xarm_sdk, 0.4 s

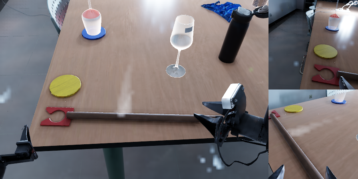R 314 -182 105, 62 76 -22, 77 -64 -2, 49. L 242 314 139, 99 6 -9, 6 -100 4, 87. Camera -58 23 598, 68 -3 -73, -4 -100 0
right.set_servo_cartesian([314.0, -182.3, 105.5, -174.9, -77.5, 45.5])
right.set_gripper_position(479)
left.set_servo_cartesian([242.1, 314.3, 138.6, 153.1, -84.4, 30.2])
left.set_gripper_position(850)

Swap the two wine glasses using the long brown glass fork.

right.set_servo_cartesian([333.7, -139.2, 89.5, -175.7, -74.6, 64.8])
right.set_gripper_position(467)
left.set_servo_cartesian([242.1, 314.3, 138.6, 153.1, -84.4, 30.3])
